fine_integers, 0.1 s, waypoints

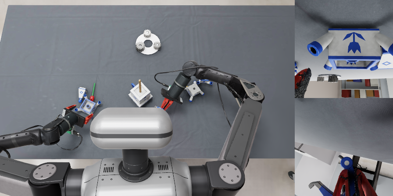R 317 -116 90, -58 48 -65, -36 -87 -32, 7. L 320 268 73, 60 -31 -74, 47 88 1, 89. Camera 30 -19 1142, 31 -2 -95, -3 -100 1
31688,-11640,9038,-24884,3142,9718,681,31982,26814,7293,5864,23425,-2134,8866

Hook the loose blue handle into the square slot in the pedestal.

31807,-11037,8660,-24608,5357,10442,0,31988,26832,7296,5736,23392,-2267,8748
